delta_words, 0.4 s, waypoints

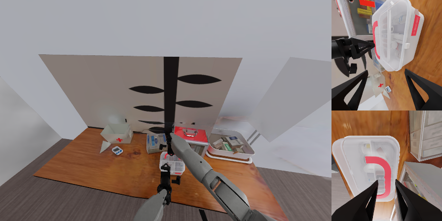R 52 801 463, 2 100 0, 7 -1 100, 41. L 3 792 317, 6 53 85, -3 85 -53, 89. Base. Camera 974, 0 58 81, 100 0 0

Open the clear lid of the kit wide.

R left 2 down 9 away 3 tipaway 0 close 1 L down 1 away 12 ccw 1 close 1
